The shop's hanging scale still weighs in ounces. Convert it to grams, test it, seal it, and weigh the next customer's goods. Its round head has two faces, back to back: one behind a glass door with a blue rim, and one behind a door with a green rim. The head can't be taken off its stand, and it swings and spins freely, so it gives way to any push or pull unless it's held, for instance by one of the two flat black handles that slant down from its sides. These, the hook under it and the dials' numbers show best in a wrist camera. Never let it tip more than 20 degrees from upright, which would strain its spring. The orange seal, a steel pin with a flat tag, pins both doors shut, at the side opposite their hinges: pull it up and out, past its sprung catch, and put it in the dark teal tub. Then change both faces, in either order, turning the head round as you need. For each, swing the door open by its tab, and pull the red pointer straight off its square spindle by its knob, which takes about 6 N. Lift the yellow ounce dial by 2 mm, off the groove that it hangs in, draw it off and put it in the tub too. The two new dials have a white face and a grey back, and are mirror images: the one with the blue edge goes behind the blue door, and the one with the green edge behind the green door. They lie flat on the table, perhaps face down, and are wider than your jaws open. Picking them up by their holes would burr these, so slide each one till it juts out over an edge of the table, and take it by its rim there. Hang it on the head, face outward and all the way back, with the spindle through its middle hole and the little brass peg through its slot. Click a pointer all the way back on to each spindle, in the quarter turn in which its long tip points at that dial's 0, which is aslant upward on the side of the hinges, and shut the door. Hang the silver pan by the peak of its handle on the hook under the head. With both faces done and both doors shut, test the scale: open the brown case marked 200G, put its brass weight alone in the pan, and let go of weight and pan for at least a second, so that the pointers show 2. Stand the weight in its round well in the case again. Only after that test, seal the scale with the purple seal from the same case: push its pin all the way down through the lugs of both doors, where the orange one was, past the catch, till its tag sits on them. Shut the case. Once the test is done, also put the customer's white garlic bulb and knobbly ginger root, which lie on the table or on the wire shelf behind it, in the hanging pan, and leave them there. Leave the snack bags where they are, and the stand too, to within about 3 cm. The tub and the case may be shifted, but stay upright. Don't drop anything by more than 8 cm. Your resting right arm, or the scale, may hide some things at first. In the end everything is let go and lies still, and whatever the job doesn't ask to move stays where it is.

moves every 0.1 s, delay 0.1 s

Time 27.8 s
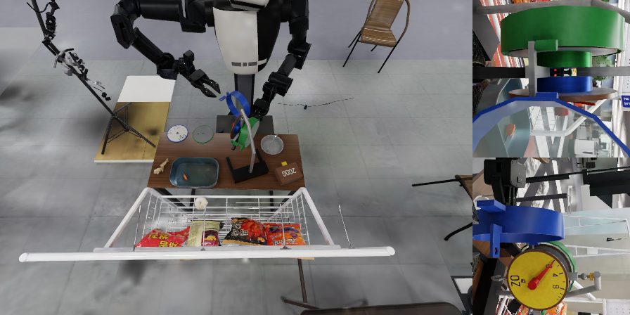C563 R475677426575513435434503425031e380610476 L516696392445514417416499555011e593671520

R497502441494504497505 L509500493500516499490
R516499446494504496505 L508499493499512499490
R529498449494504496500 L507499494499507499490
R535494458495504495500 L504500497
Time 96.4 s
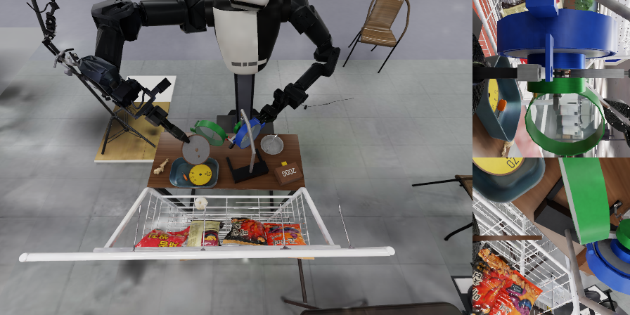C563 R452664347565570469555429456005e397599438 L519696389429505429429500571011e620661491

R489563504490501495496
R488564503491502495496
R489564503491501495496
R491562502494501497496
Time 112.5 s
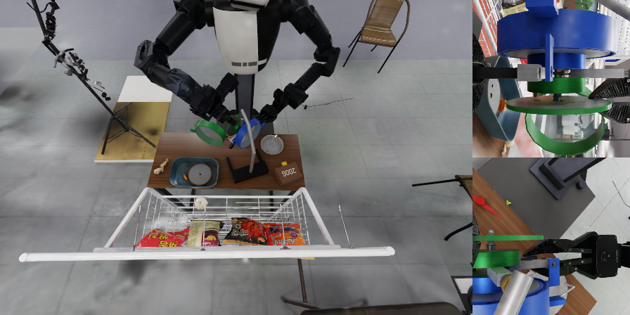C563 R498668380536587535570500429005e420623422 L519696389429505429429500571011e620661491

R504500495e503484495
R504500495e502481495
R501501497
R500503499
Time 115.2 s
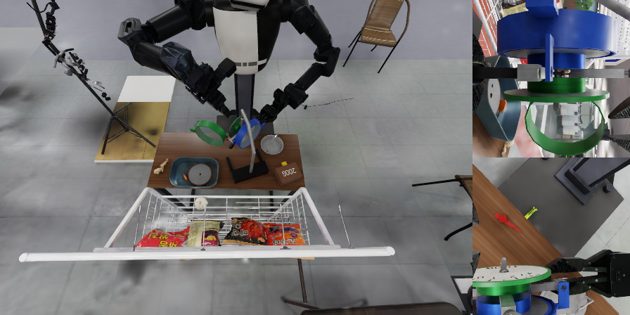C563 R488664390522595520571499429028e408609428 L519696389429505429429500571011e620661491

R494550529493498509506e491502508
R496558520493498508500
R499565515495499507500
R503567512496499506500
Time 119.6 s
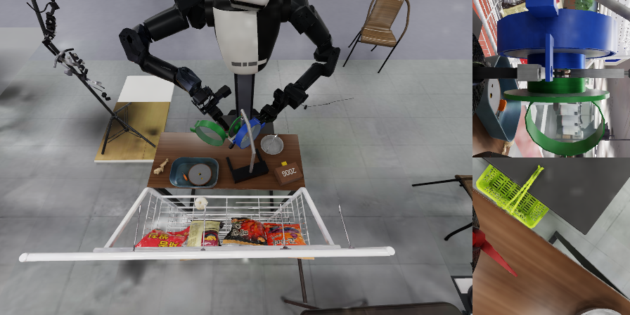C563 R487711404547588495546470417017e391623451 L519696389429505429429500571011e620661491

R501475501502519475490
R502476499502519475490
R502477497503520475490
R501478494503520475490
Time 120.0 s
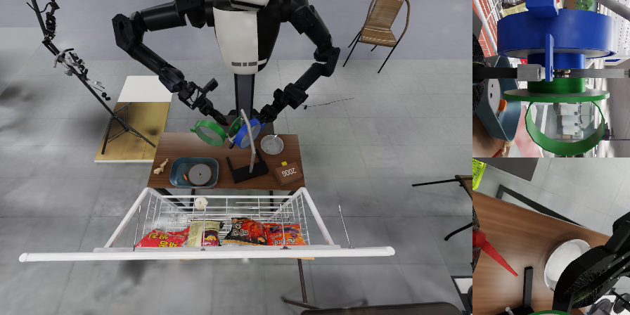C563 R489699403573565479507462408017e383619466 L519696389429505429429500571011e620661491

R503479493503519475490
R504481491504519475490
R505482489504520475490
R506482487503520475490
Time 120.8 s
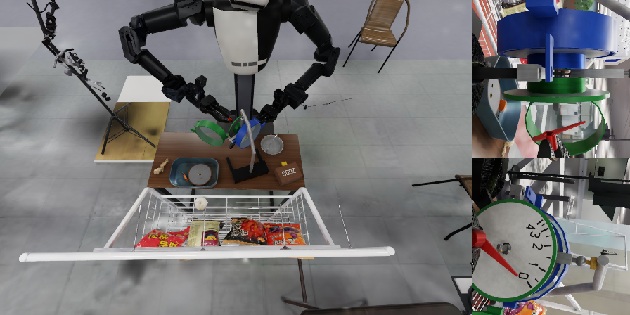C563 R495680392577508436437490423017e385628467 L519696389429505429429500571011e620661491

R504492491502509488490
R504497495501505493490
R501498496500503496490
R501500499
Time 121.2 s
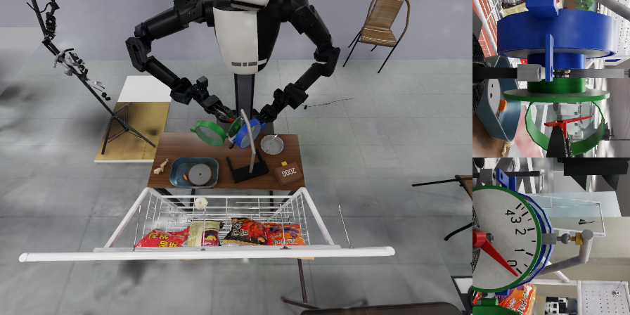C563 R497678390571500430430499429017e388635466 L519696389429505429429500571011e620661491

hold
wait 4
R501501499501500499490
R502503498502500498490
R504503497
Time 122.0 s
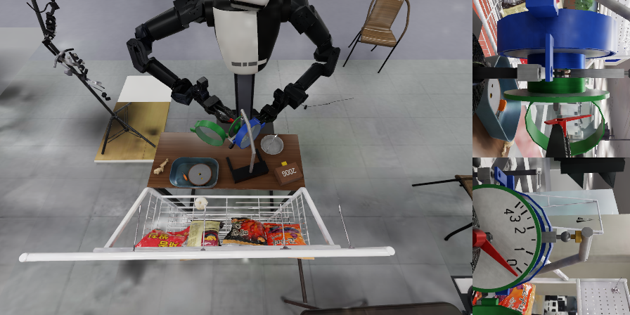C563 R497678389571499429429501429017e388636466 L519696389429505429429500571011e620661491

R505502496
R505501495
R505500495
R504500496
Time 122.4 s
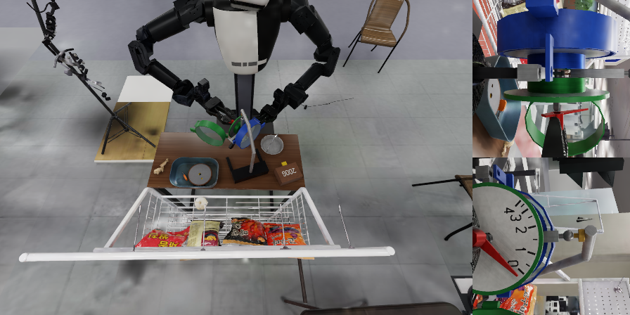C563 R499679388571500429429502429017e389638464 L519696389429505429429500571011e620661491

R504500496
R502500497
hold
hold
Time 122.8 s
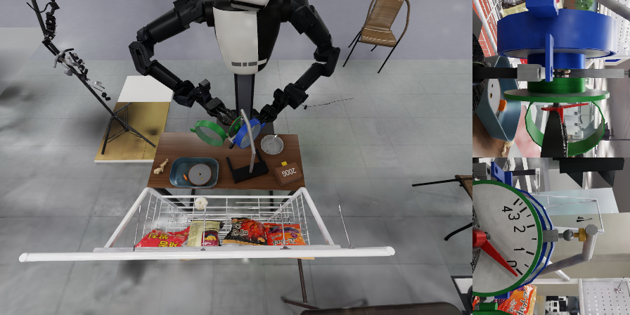C563 R499679387571500429429502429017e390639463 L519696389429505429429500571011e620661491

hold
R502500498
R503500497
R505500497
R505499496
R505499497
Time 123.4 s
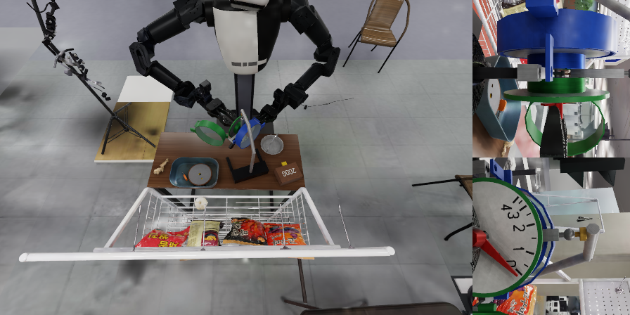C563 R501679385571500429429502429017e391639463 L519696389429505429429500571011e620661491

R505499497
R503500498
R502500499
hold
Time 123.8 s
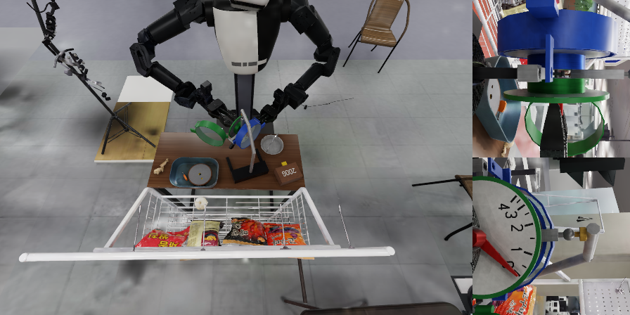C563 R501679384571500429429502429017e391640462 L519695388430505429429501570011e620661491

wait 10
R502499500500500500522
R502500500500500500522
R502499500500500499519
R500499500500500500509
hold
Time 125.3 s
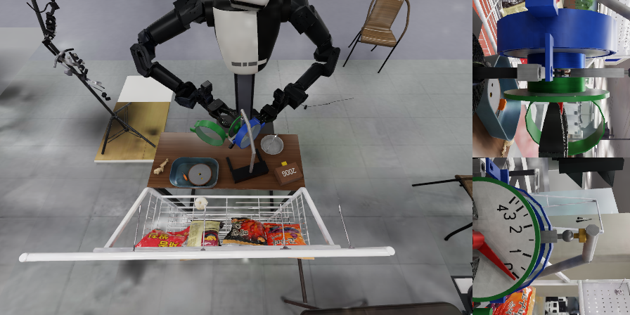C563 R502679384571499429429502429037e391640462 L518695389429505429429500571011e620661491

hold
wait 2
R494500506
R488500512
R477502523
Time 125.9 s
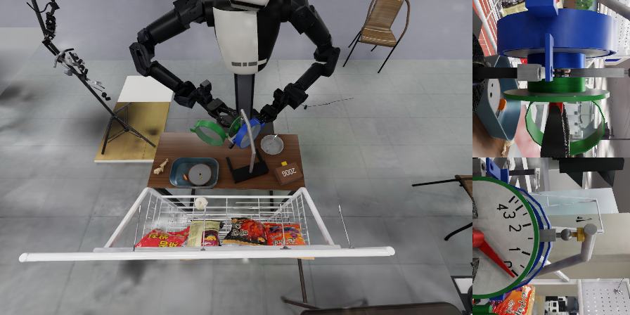C563 R499678386571499429429502429038e389637465 L519695389429505429429500571011e620661491

R468502531501499500500
R455505534502495502500
R446504535502491504500
R437505527502491505500
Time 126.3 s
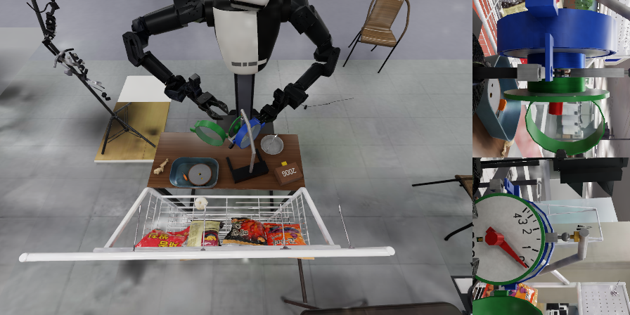C563 R482678400576501435435501424038e383627473 L519695389429505429429500571011e620661491

R436505522502491505500
R440504505502491506500
R443503492502490506500
R450497472500490505500
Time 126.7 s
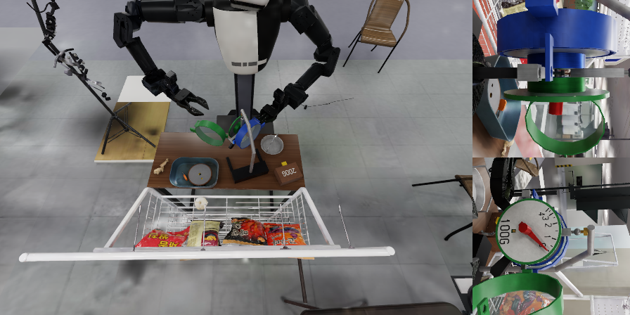C563 R458679404585509448448501415038e380616479 L519695389429505429429500571011e620661491

R454497459500491506500
R464495454499492505500
R470495455499493504500
R485498463500495503500
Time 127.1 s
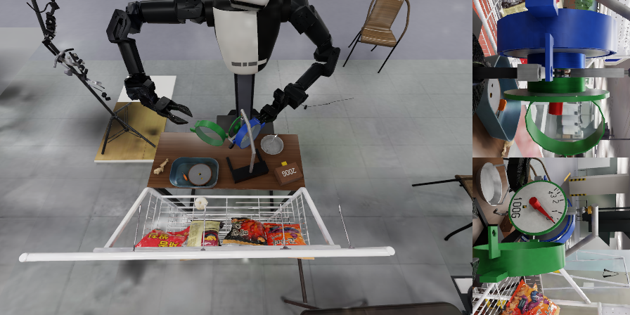C563 R443678388591514460460499408038e381617476 L519695389429505429429500571011e620661491

R496500469500498502500
R506502482
R510502489
R507502496
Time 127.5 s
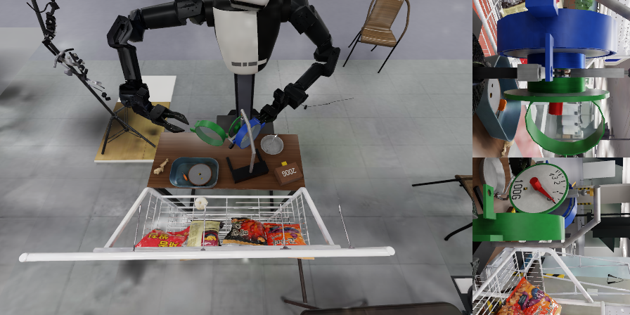C563 R444678379591516462462499408038e382621470 L519695389429505429429501571011e620661491

R503500499
hold
hold
R508501497
R515502495501499501500
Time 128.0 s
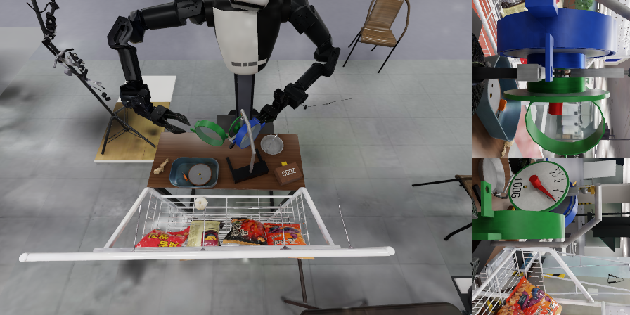C563 R445678378591516462461499408038e383622470 L519695389429505429429501571011e620661491

R517501495501498501486
R514500495500499500486
R512500503500502500489 L499500502500497500490
R511501512500505500500 L498500503500493500490
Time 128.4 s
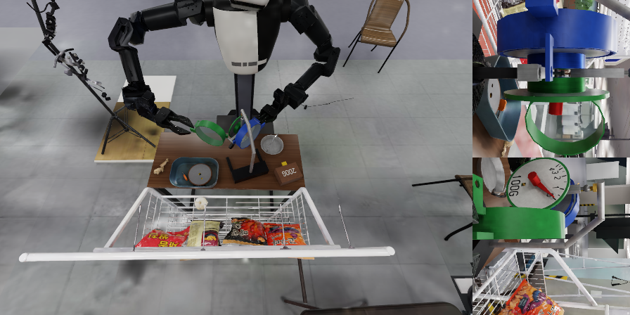C563 R451678376591517461461498408026e382621470 L519695388431505428428501569011e619662492

R518502526501509500500 L492501507501487501490
R529503535501512499500 L489501509501481501490
R539501539501512498500 L485500511501481501490
R543501536502512498500 L485500511501482501490
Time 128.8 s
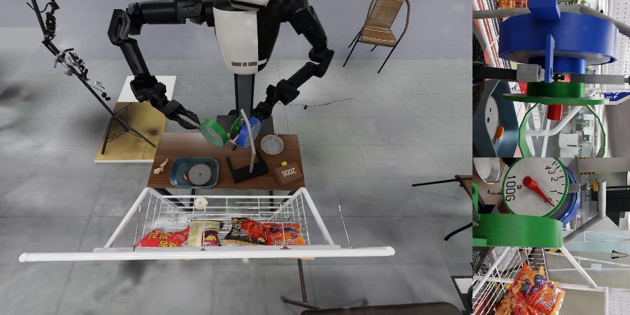C563 R459679386581518445444497417025e380616477 L517696390452505412412501548012e612667498

R546500531502512498500 L485500509500483501490
R547500528501511498500 L485500508500483501490
R549500524501510498500 L485500507500484501490
R551500520502510498500 L485500506501485501490
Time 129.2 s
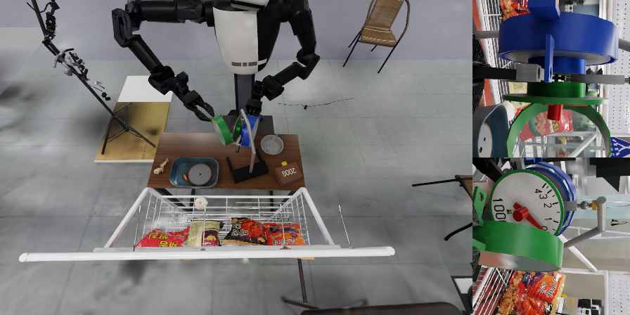C563 R476679395569517430429498429025e381617478 L513696392477505403403500523012e597674504

R548498515501509498500 L487500504500487500490e460511511
R544498513501507498500 L488500504500488500490e464508507
R532499508501505498500 L491500503500491500490
R524499506501503499500 L492500502500495500490
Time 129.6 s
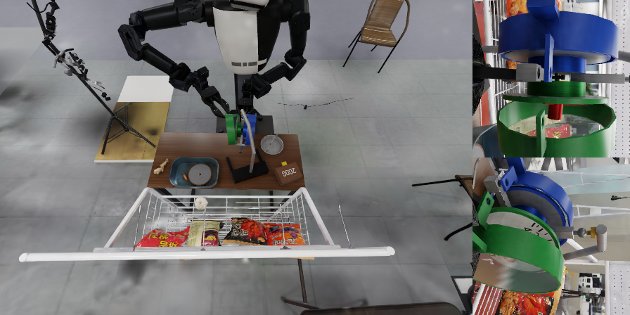C563 R493679399560517422421499439025e383627473 L510696393496505400400499504012e583678507

R515500504500502500500 L494500501500497499490
R512499504500501499500e505514500 L494500501
R507500502e503509503 L495500501e502502491
R503500502 L496499501e504501491
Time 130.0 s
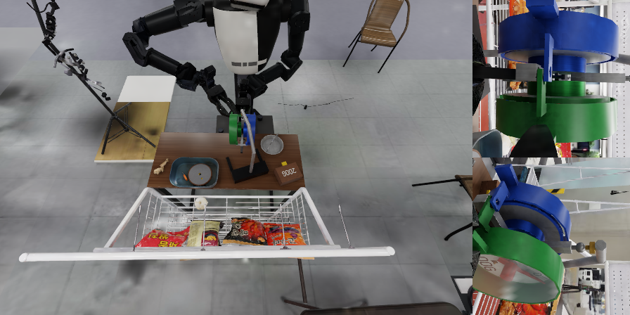C563 R497679400558517420419500441025e385632471 L509696393500506400400500500012e580679506

R502500501 L497499501
R502500501 L497499502
R501499501 L497499502
R501499501 L497499502
L497499502
L497500501
L498500501
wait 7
R496499507
R491498513
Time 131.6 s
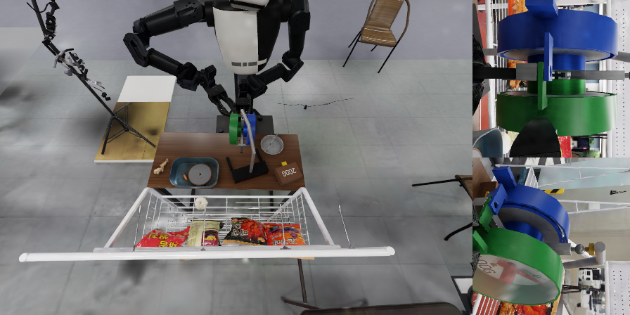C563 R497678401558516421419500441025e384631473 L508695393498505400400500502011e581679505

R484498518
R478498521500499500500
R477503512500495500505 L503500499500502500490e513499489
R477509501500492500505 L504500499500506500490e523497487
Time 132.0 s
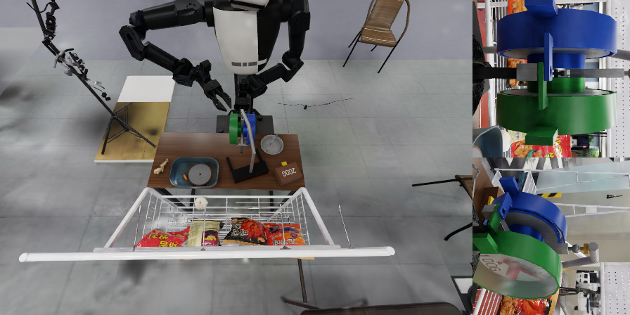C563 R490677408563515424422501437025e382624477 L508695393497505400400500503011e585678504

R472515484499487499512 L509500498500514500490
R469519474498482499510 L512500498500520500490
R467522461496479500513 L516500496500524499490
R471523455496477499509 L516500495500525499490
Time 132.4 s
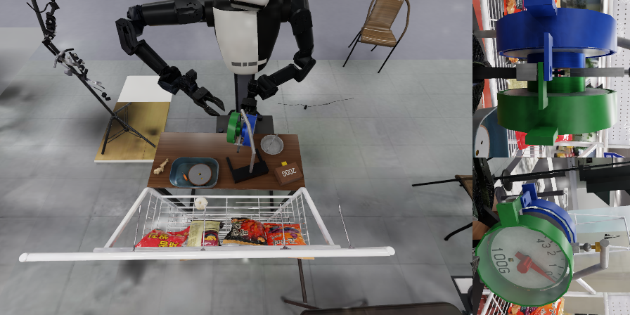C563 R481684402582512444444504417038e383624474 L512695393469505405405499531011e602673498

R478521449495478498508 L516500492499526499490
R484521447496478498505 L515500491499526499490
R490517453497482499500 L515500489499526499490
R492513456497487500500 L514500488500526499490
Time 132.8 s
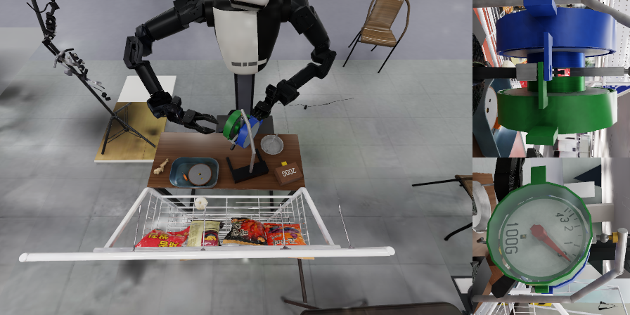C563 R476691385597506476476502403045e391638462 L517695390435505424424499565011e619662490

R495510470498492500500e527527476 L513500487499525499490e511488479
R496506478498496500500e520519486 L512500486499524499490e502495477
R495504489 L509500486499519499490
R497501493 L507500487499515499490
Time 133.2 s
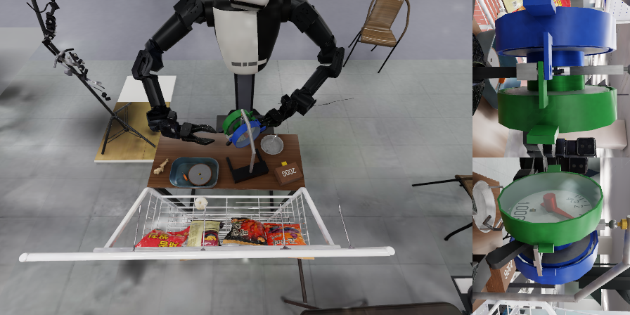C563 R476694377599505486486500401046e399647454 L520695386412505452452500588011e622658481

R498500496 L504500491500510500490
R499500497 L503500493500506500490
R499500497 L501501496
R499499497 L501500497
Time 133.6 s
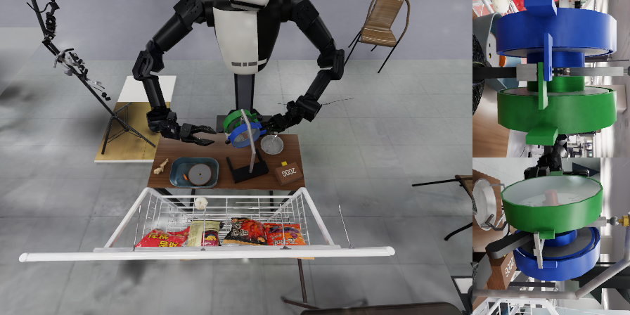C563 R476694377599505485485500401046e400647453 L522695384408505462462500593011e621658476

R499499497
R499499497
R499499497
R499499497
R499500498
hold
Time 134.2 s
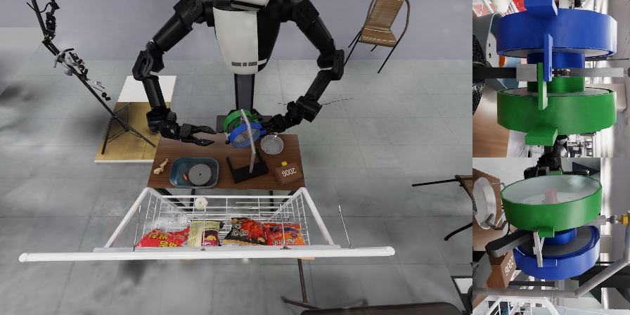C563 R475694377599505485485500401046e400647453 L522695384408505462462500593011e621658475

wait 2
L500500500500500500519
L500500500500500500519
L500501500500500500516
L500501500500500500507
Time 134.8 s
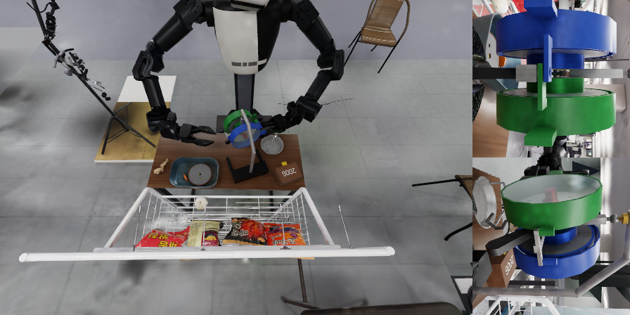C563 R475694376599505485485500401046e400647453 L522695384408505462462500593027e621658475

hold
hold
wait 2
L505499503500504500500
L511499506500507500500
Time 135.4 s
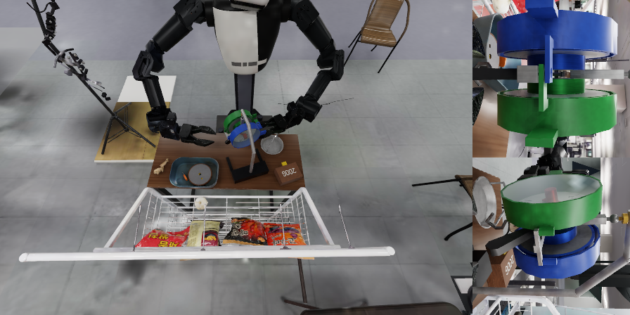C563 R475694376599505485485500401046e400647453 L522695385406504465465499594029e621658475

R507500497 L520499506500510499509
R515501493 L523500508500512499509
R527502491 L522500506500504499508
R533503489 L519501507500497499500
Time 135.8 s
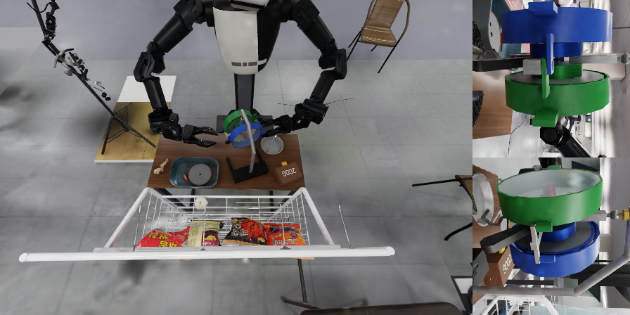C563 R481695374599505484484500401046e403648451 L530695388403505476476500597037e624655475

R534502492 L517503515502489499500
R531501495 L516503517503481499500
R520501501 L516506525503477499500
R511500505 L517506528503475499500
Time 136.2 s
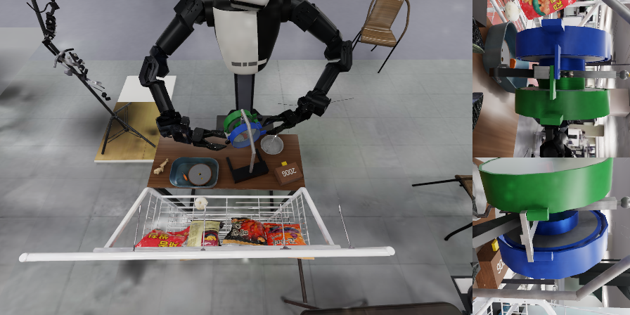C563 R493695371599505484484500401046e406650448 L538696392413507451451499587038e630649485

R501502510500500500490 L517509529504474499495
R495502515500500501490 L516509527504474499495
R495503518501500501483 L513512526505474499495
R498501518501500500487 L512514524505474499500e492506532
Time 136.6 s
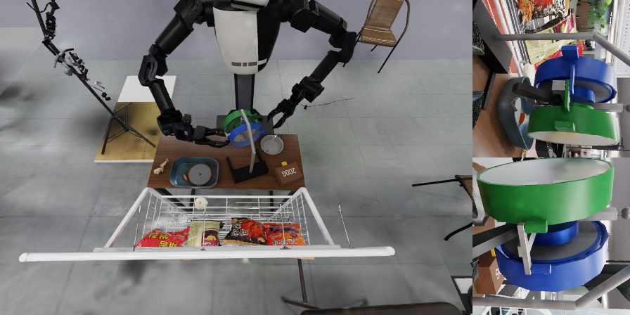C563 R492695375599505484484500401035e404649450 L547699400440512421420498560034e633645498

R501501517500499500485 L510516522504474499500e484516535
R501501515500499500490 L512516519504472499500
R500501509500500500474 L510519517504472500500
R500502505500500501478 L508521515503473500500
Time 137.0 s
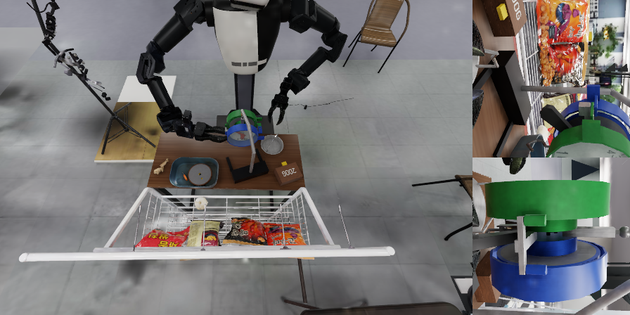C563 R492695380599505484484500401015e401648453 L552706407477517404403497523033e624652510

R500501502500500501486 L507525513504473499500
R499501501501500500490e500503504 L507527512504473499500
R500501501501500500490e500503504 L504523510503478499500
R500501501500500500490 L502522508503482499500
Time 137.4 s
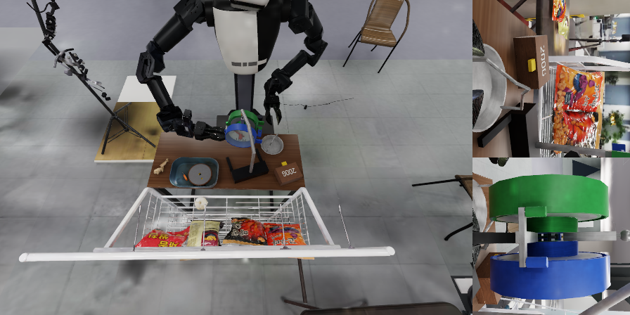C563 R492695381599505484484500401011e401648453 L556715412515521403401499485033e608664519

L502515504502488499500e468514509
L500509502501493499500e478508506
L503505501500496499500
L501503501
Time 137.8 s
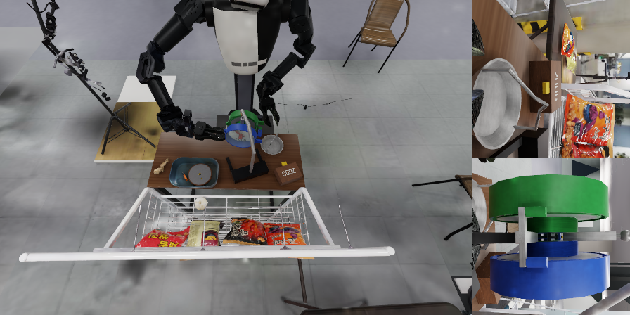C563 R492695380599505484484500401011e401649454 L556720413527522406404500472033e597668522

hold
hold
hold
L503501491
L506502482
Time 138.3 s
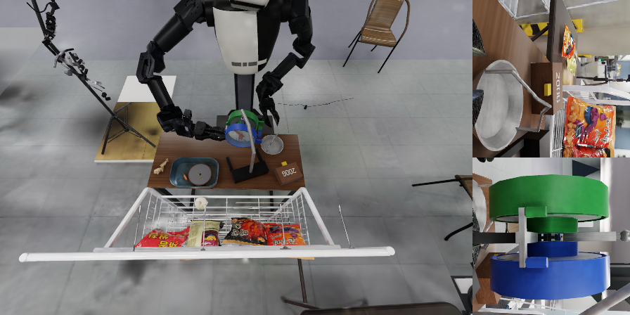C563 R492695381599505484484500401011e401649454 L557720412527522406404500472033e597669521

L509504474500499500494
L510505471500499500494
L508504475500500500492
L506504482500500500495
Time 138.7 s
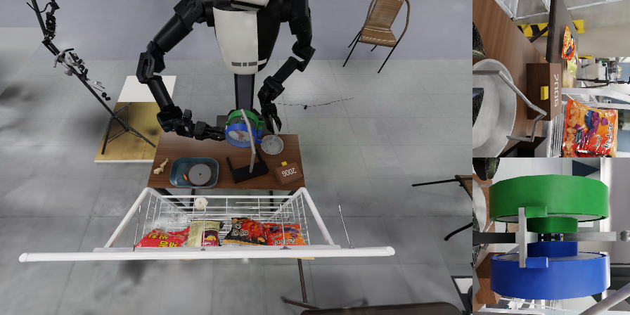C563 R492695381599505484484500401011e401649454 L560722401528522407404500471027e596671517

L502503491500500500473
L500501497500500500474
L499501500501500500483
hold
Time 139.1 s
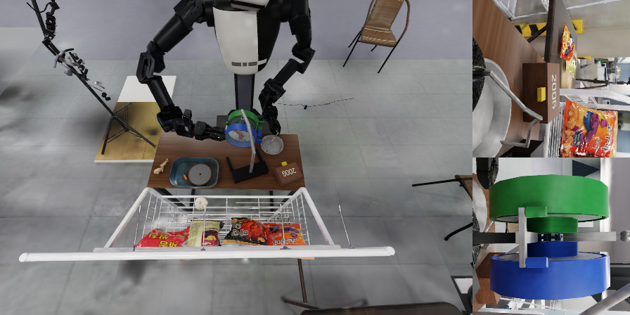C563 R492695381599505484484500401011e401649454 L561722399528522407404499471004e596672515

hold
hold
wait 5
L500493501
L500484501
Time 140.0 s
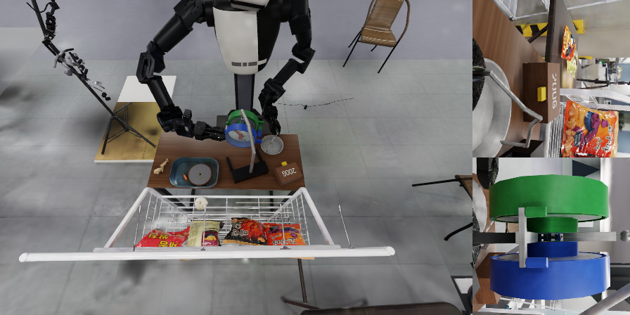C563 R492695381599505484484500401011e401649454 L561722399528523407404500471004e597671515

L500474499499502500496
L498466495498503501496
L497474492498506501496
L494485490497510501496
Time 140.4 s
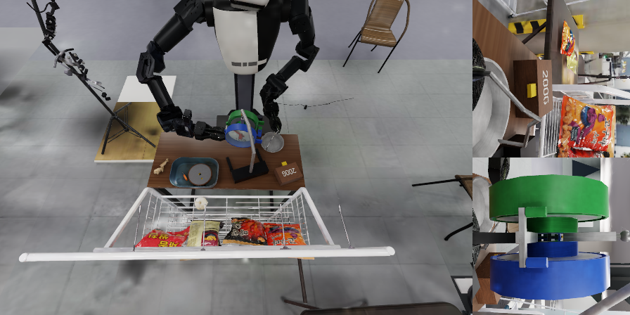C563 R492695381599505484484500401011e401649454 L560714399523524406403500476004e603668515

L490494485498517500496
L486495479498523501496
L485494476497526500496
L484493476497527500496e525487480
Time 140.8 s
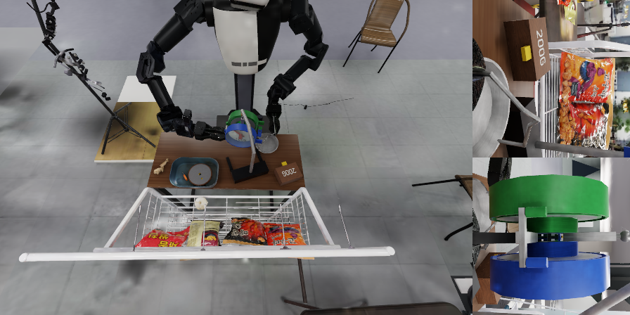C563 R492695381599505484484500401011e401649454 L553715392491525403400499509004e613664509

L482493477498527500496e521488479
L483493477498526500496
L482493477497527500496
L481493478497527500496
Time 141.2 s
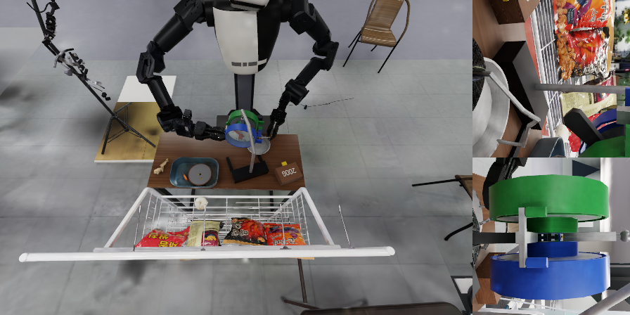C563 R492695381599505484484500401011e401649454 L543715385453524415413498548004e621660500

L483492480497523500496
L485492482497520500496
L483493487498515500496
L481493490498510500496
